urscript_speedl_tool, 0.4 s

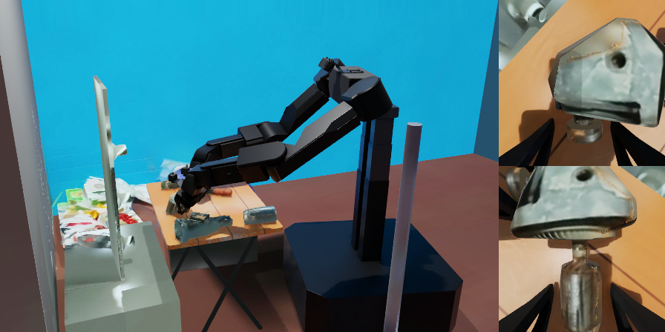R -226 797 1819, -27 86 -43, -84 0 54, 60. L -234 786 1697, -30 89 34, 53 -14 84, 58. Camera 817, 0 34 94, 100 0 0

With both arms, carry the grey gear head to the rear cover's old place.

speedl(in_tool([0.001, 0.000, 0.000, 0.00, 0.00, 0.00]), a=5) # right
rq_move(104) # right
speedl(in_tool([0.000, 0.000, 0.001, -0.01, 0.01, 0.00]), a=5) # left
rq_move(108) # left
